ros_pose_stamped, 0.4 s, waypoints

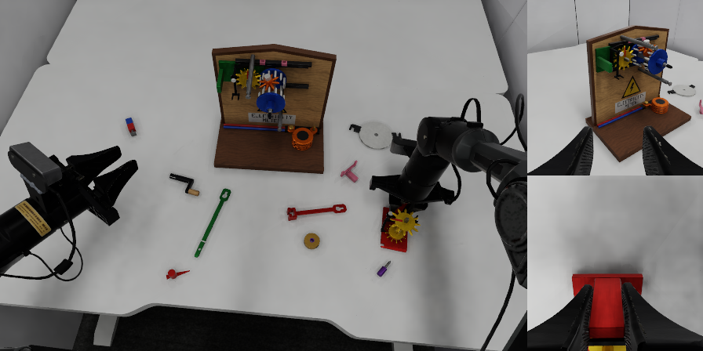R 358 -276 25, -9 1 -100, -12 -99 0, 18. L 296 203 220, 82 -54 -17, -55 -84 1, 32. Camera 16 -43 702, 50 5 -87, 10 -99 0
right_pose: {position: {x: 0.3577, y: -0.2765, z: 0.0254}, orientation: {x: -0.997, y: 0.062, z: 0.046, w: 0.003}}
right_gripper: {position: 0.0178}
left_pose: {position: {x: 0.2957, y: 0.2026, z: 0.2204}, orientation: {x: 0.733, y: -0.218, z: 0.616, w: 0.187}}
left_gripper: {position: 0.0323}

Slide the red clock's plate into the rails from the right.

right_pose: {position: {x: 0.3876, y: -0.2638, z: 0.0878}, orientation: {x: -0.995, y: 0.067, z: -0.075, w: 0.012}}
right_gripper: {position: 0.0000}
left_pose: {position: {x: 0.2957, y: 0.2026, z: 0.2203}, orientation: {x: 0.733, y: -0.218, z: 0.616, w: 0.187}}
left_gripper: {position: 0.0333}
